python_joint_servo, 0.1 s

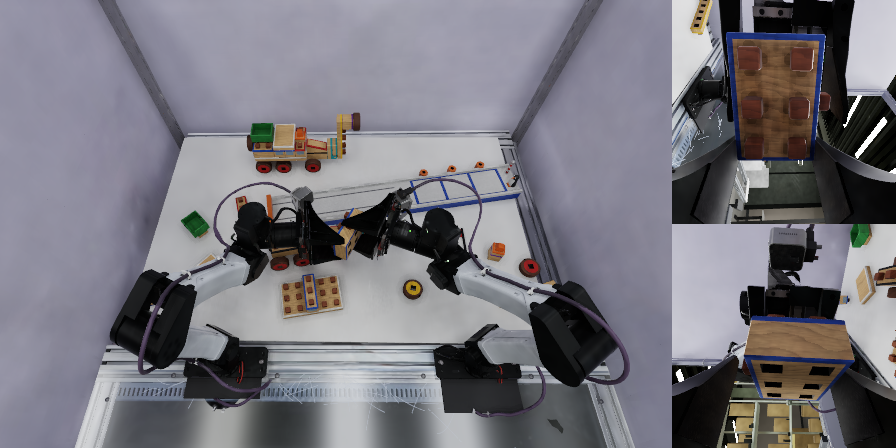R joints 35 73 32 39 -33 88, 227 3 257, 38 93 -1, 1 -1 -100, 83. L joints -25 78 31 47 62 -92, 197 27 247, 5 -100 2, 4 2 100, 63. Camera -173 15 960, 51 2 -86, 1 -100 -2
right.servo_j([0.605, 1.268, 0.558, 0.684, -0.569, 1.544])
right.gripper.move(0.083)
left.servo_j([-0.440, 1.367, 0.546, 0.815, 1.078, -1.604])
left.gripper.move(0.063)

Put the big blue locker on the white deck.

right.servo_j([0.519, 1.205, 0.516, 0.643, -0.655, 1.535])
right.gripper.move(0.084)
left.servo_j([-0.438, 1.370, 0.548, 0.813, 1.085, -1.603])
left.gripper.move(0.022)
